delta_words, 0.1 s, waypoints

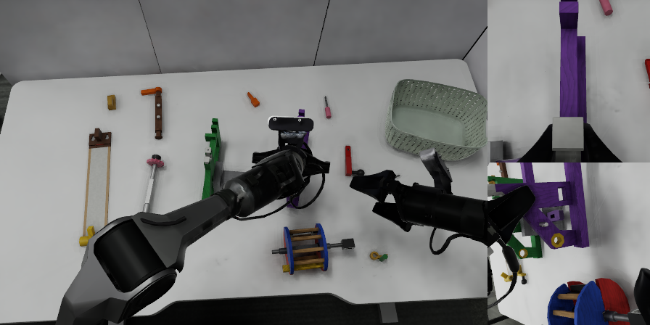R 218 705 267, -69 59 43, 58 80 -17, 99. L 90 748 369, 20 82 54, 97 -10 -20, 12. Camera 861, -2 90 43, 100 2 0

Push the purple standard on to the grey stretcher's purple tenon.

R left 5 down 3 near 9 ccw 2 tipleft 2 open 1 L left 11 down 24 near 20 tipnear 5 ccw 6 tipleft 7 close 12
